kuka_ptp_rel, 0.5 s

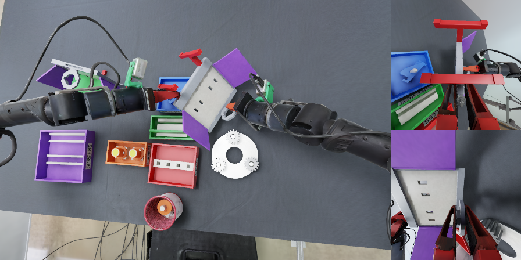R joints 12 123 -69 -14 -26 84, 435 -195 71, 32 67 -67, -42 -53 -73, 11. L joints -23 152 -71 39 35 -83, 459 -50 163, 29 -76 -58, -31 -64 70, 13. Camera 297 -210 676, 13 19 -97, 1 -98 -19

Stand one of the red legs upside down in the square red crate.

R: PTP_REL {A1 0.15, A2 0.14, A3 0.62, A4 -1.31, A5 -0.30, A6 1.56}
R: GRIP(0.0)
L: PTP_REL {A1 -1.24, A2 -0.30, A3 0.75, A4 0.01, A5 1.49, A6 -0.02}
L: GRIP(0.0)
